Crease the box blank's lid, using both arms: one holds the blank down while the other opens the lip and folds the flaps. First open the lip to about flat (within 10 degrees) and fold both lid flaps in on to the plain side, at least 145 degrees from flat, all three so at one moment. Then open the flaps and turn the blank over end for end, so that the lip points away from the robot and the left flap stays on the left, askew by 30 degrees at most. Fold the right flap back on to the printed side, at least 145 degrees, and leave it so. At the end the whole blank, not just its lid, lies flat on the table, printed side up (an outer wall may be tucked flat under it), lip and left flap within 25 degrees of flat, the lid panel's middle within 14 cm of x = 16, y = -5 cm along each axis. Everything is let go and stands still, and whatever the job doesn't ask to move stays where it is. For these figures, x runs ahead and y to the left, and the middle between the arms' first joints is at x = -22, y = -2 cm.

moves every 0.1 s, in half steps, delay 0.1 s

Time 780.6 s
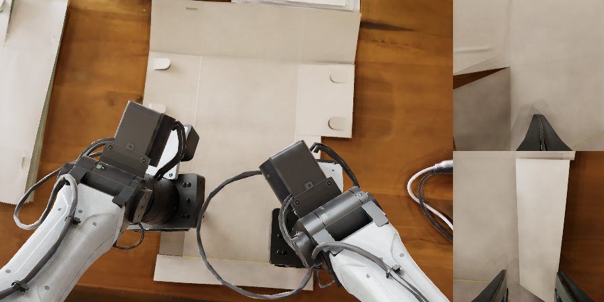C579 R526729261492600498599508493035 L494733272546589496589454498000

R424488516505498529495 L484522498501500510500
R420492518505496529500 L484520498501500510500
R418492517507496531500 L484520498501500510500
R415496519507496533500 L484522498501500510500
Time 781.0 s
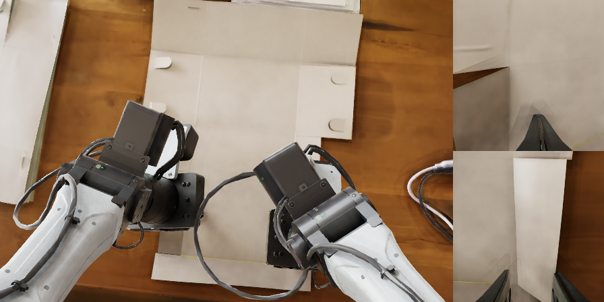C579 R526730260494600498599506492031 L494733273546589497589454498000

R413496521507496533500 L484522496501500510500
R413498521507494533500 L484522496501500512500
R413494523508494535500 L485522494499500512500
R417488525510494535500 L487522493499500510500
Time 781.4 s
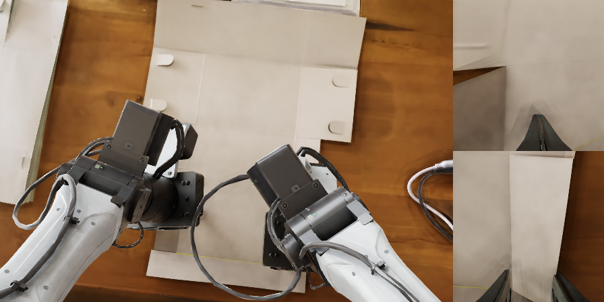C579 R525731260495600497600504491031 L494733273546589498589454498000

R419486526510496535500 L487522493499500510500
R419486528510496535500 L487522493499500510500
R419486528510496535500 L487522493497500510500
R419486526510494535500 L487520493497500510500
R419486528510494535500 L487520491497500510500
R419486526510494535500 L487520491497500510500
R434484519511504533500 L487522491497500510500
R446484514511512531500 L487522491497500510500
R455482511511514531500 L487520491497500510500
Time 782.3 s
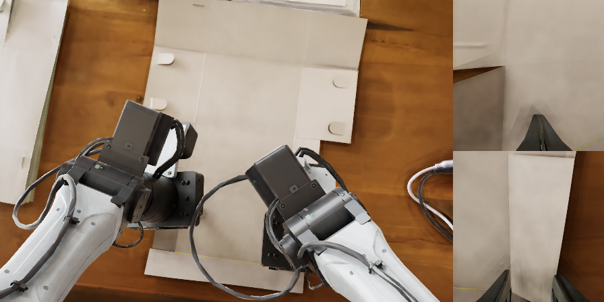C579 R525732260495600497599505490031 L494733273546589498589454498000

R463478510511512527500 L487522491497500510500
R469476509507508525500 L487522491497500510500
R475476509506504521500 L487520491497500510500
R477476508504502519500 L487520491497500510500
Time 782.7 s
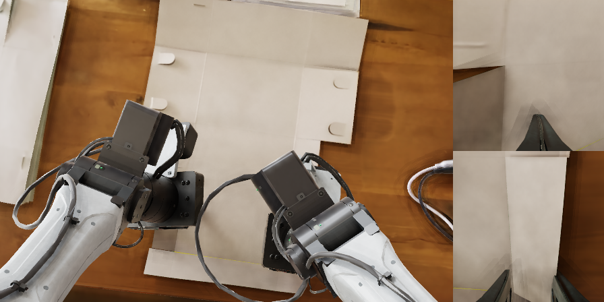C579 R524731260491600500599509486031 L494733273546589498589454498000

R477476506504502517500 L487520491497500510500
R477476506504502515500 L487522491497500510500
R477474506504500515500 L487520491497500510500
R477474506505500513500 L487520491497500510500
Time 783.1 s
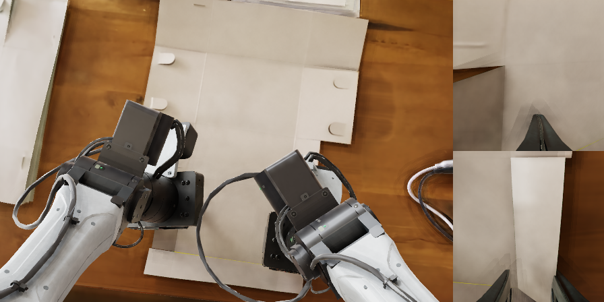C579 R524730260489599501598511485031 L494733273546589498589454498000

R475472505503500512500 L487520491497500510500
R475472505503502512500 L487522491497500510500
R477472508503502510500 L487522491497500510500
R477472512505502513500 L487520491497500510500
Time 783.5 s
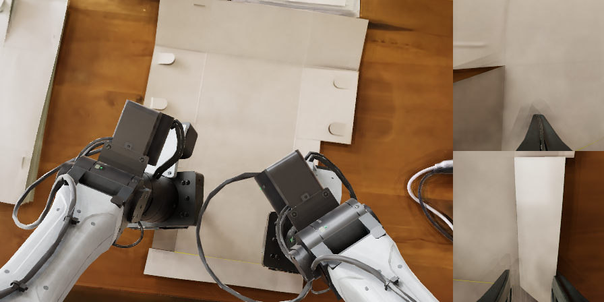C579 R524730260488599501598512485031 L494733273546589498589454498000

R477474512505502511500 L487520491497500510500
R479476510505502511500 L487522491497500510500
R479476510505502511500 L487520491497500510500
R479476510505502511500 L487520491497500510500
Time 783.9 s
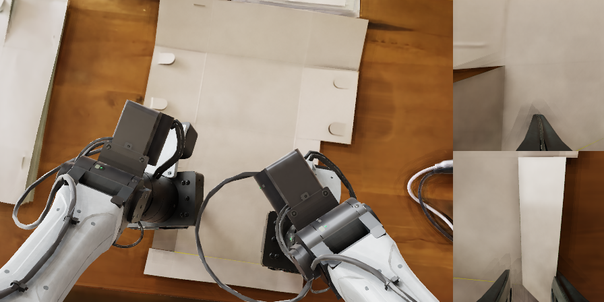C579 R523729260487599501598513485031 L494733273546589498589454498000

R483478508505502509500 L487522491497500510500
R487486505504502504500 L487522491497500510500
R494494501 L487520491497500510500
L487520491497500510500
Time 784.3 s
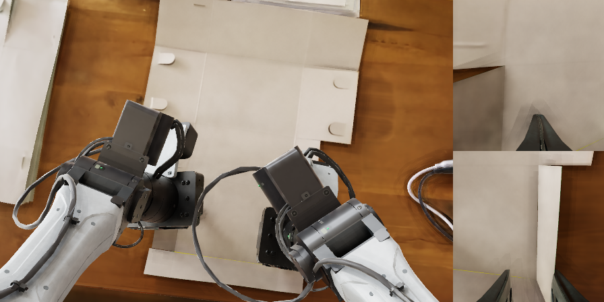C579 R521726261483598503597518485030 L494733273546589498589454498000

L487522491497500510500
R502502498 L487522491497500510500
R502502498 L487520491497500510500
L487520491497500510500
L487520491497500510500
R502502498 L487522491497500510500
R502502498 L487520491497500510500
L487520491497500510500
L487520491497500510500
L487520491497500510500
R492502499500500502500 L487520491497500510500
R482502498500502504500 L487520491497500510500
R474500501499502506500 L487522491497500510500
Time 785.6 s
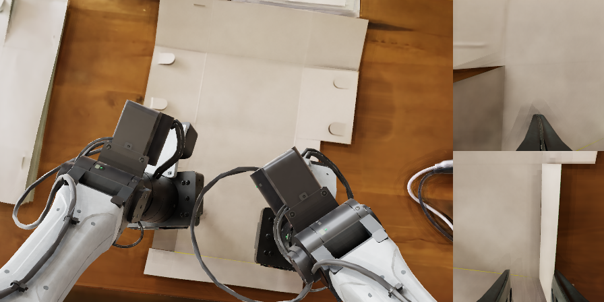C579 R520726261482598503597518485030 L494733273546589498589454498000

R471500505501502506500 L487520491497500510500
R469504509501502506500 L487520491497500510500
R467510511 L487520491497500510500
R473510511 L487520491497500510500
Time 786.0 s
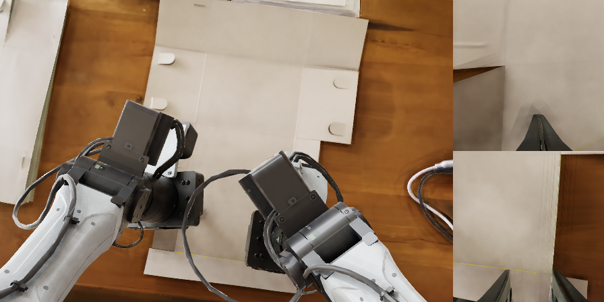C579 R517726260481598503597519485030 L494733273546589498589454498000

R477512512 L487520491497500510500
R479512510 L487520491497500510500
R477514510 L487520491497500510500
R481512510 L487520491497500510500
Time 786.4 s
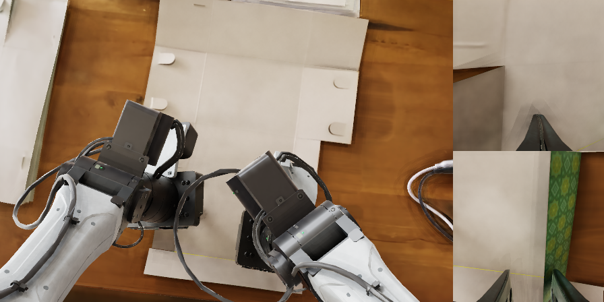C579 R514727261481598503597519485030 L494733273546589498589454498000

R483512510 L485520490497500510500
R485514512 L485522490497500512500
R485514510 L487520491497500510500
R489510511 L485520490497500510500
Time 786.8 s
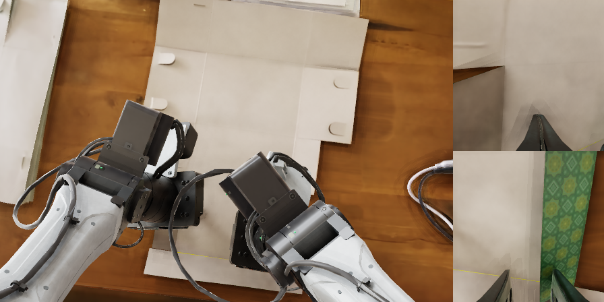C579 R512729261481598503597519484030 L494733273546589498589454498000

R491506509 L485522490497500512500
R493506509 L485522490497500512500
R493506507 L485522490497500512500
R493506507 L487520491497500510500
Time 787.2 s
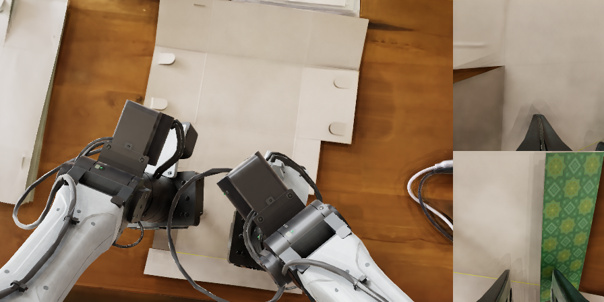C579 R512729261480598503597520484030 L494733273546589498589454498000

R495504506 L487520491497500510500
R496502504 L485522490497500510500
R498500504 L485522490497500512500
L485522490497500512500
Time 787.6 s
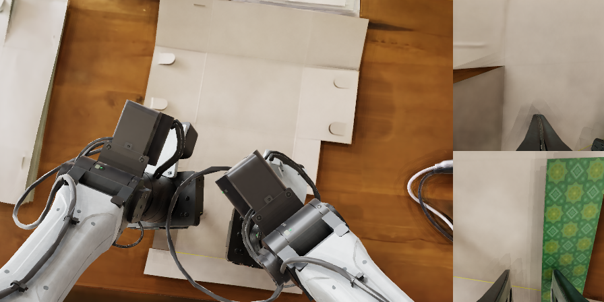C579 R511730262480598504597520484030 L494733273546589498589454498000

L485522490497500512500
L485522490497500510500
L485520490497500510500
R500476498 L485494490497500512500
R500452498 L485468490497500512500
R513454471499500512470 L487444493499500510500
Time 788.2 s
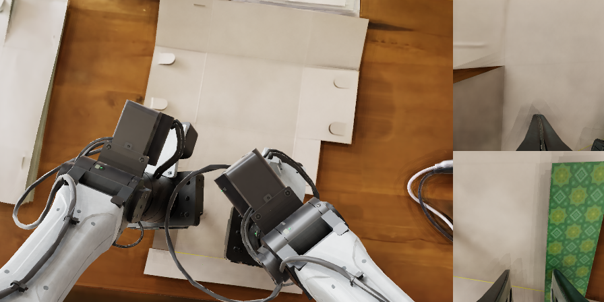C579 R510729263479598504596521484030 L493733273545589498589455498000

R528466441501500524470 L488420497501500508500
R542480412501500532489 L487420509505508511540
R542492408500500536500 L480434516508516515540
R520514442501500528500 L470456513506524521534
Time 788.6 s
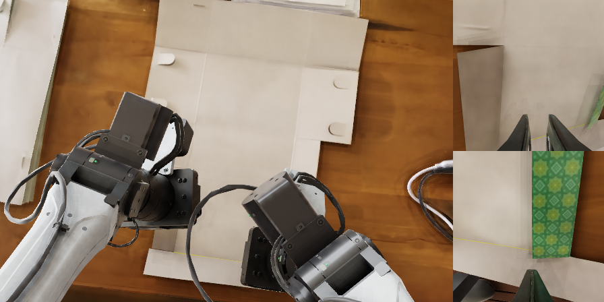C579 R515724254469595505594532484000 L492725273541591496591459498027

R503536470500498518500 L461468510505526525510
R495544493501498510500 L447484490505520533505
R496538500501500506500 L440492476506514537500
R498524502504500504500 L445494472507508533500
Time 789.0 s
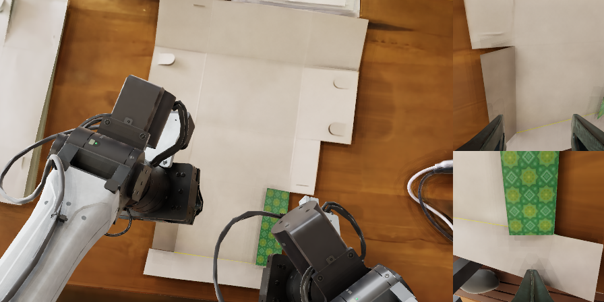C579 R516728248461592504591539484000 L487722273529595493595470488048

R500516502 L458506483509506525500
R502518498 L472514495510504519500
R505520494 L482520502508504515500
R507518493 L489516509509504511500
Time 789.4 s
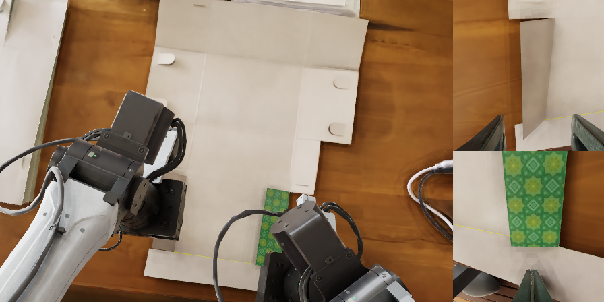C579 R515730249459591506590541485000 L481725269518598493597482486048

R507516493 L495514513509502507500
R507516491 L497514512508502505500
R509516491 L499514510508502503500
R509518491 L501512510506502503500
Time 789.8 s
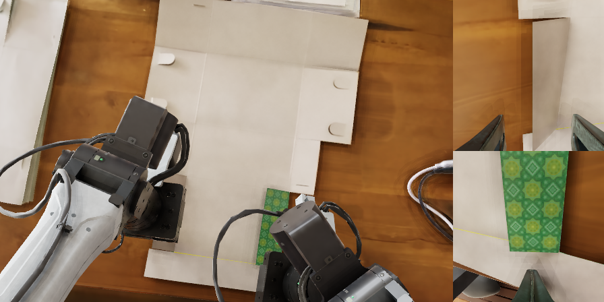C579 R515731249459591506590541485000 L480728269514599494598485485048

R509516491 L501512510506502503500
R509518489 L501506510506500503500
R509516489 L501500508506500503500
R509516489 L501496508506500501500
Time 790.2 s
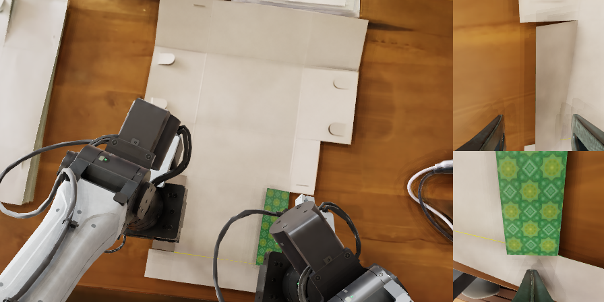C579 R515731249459591506590542485000 L480731270514599494598485485048

R509514489 L499494508506500501500
R509514489 L499494508
R509512489 L499494506
R509512489 L499494506
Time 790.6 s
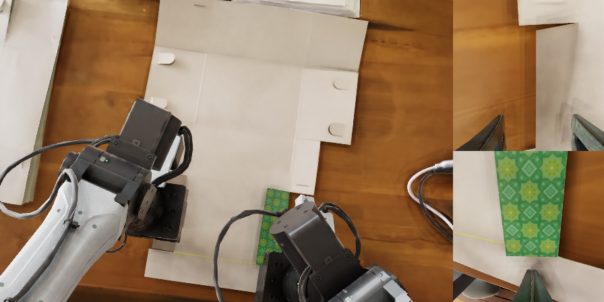C579 R515732249459591506590542485000 L481731270514599494598486485048

R509510489 L499494506
R509510489 L500494504
R511510489 L500494502
R511510489 L502494502
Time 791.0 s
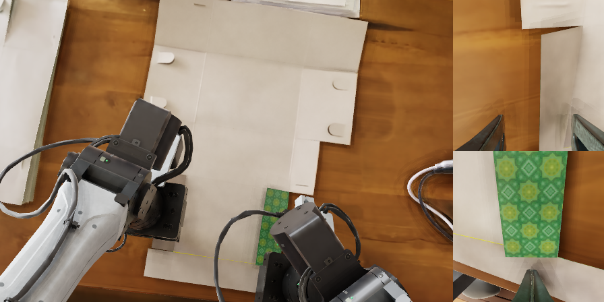C579 R515732249458591506589542485000 L480731270513599495598486484048

R511510489 L502496502
R511510489
R511510489
R511510489
R511510489
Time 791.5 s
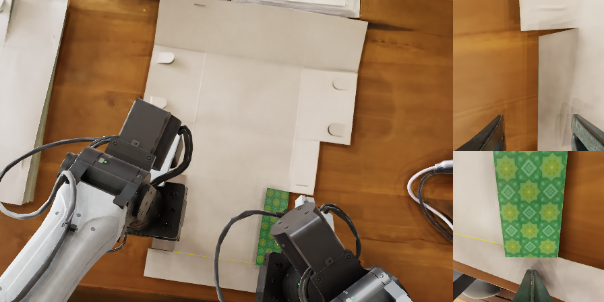C579 R515732249458590507589543485000 L480730271513599496598486484048

R511510489
R511512489 L513500495
R511516489 L527502493
R511518489 L533500493
R511520489 L531496495498498496500
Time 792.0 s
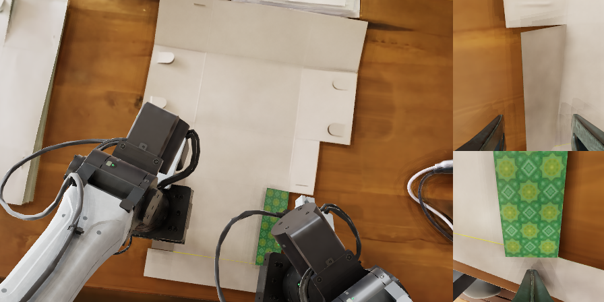C579 R515732250457590507589543485000 L483730270513599496598486483048

R511520489494500495500 L526488501499496494500
R513520487495500493500 L526482503499496494500
R513520487495500493500 L530476503499498492500
R515520488495500493500 L532472501499500490500
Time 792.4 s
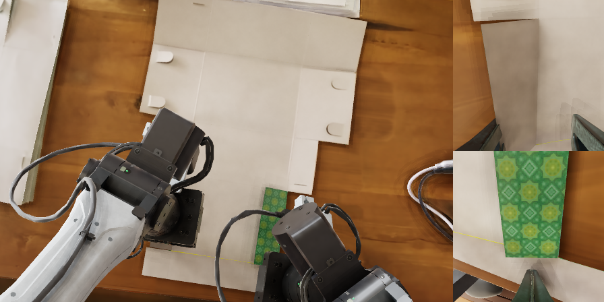C579 R514732250456589507588545485000 L486730269514599496598486484048

R516520486495500493500 L532476499497500490492
R516520486495500493500 L532476497497500488492
R516520486495500491500 L535484496497500490488
R516520486495500491500 L535490496497498492492
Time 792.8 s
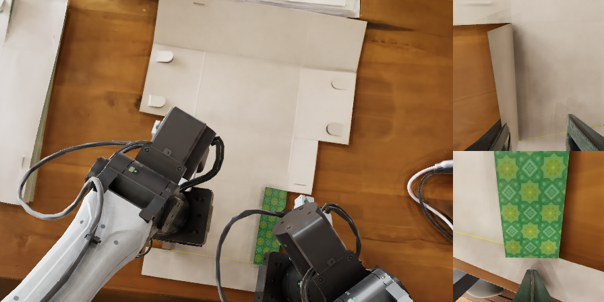C579 R514732250455589507588545485000 L489728269516599496597484484039

R516520486495500491500 L528492499497498494500
R518520486495500491500 L526498503499498494495
R517520488495500491500 L524504505499498494500
R517518488495500491500 L524510503
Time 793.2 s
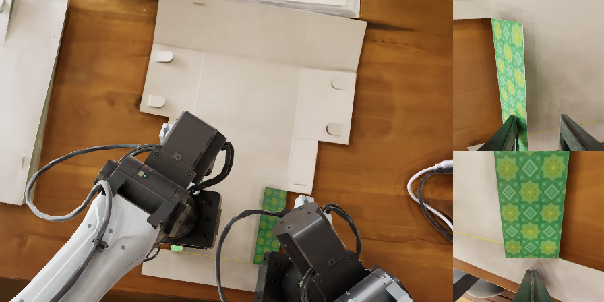C579 R514732250455589507588546485000 L492727268517598496597482484030

R516520486495500491500 L520510502
R516520486495500491500 L518514500
R516520486493500491500 L518518500
R518520486493500491500 L516518498
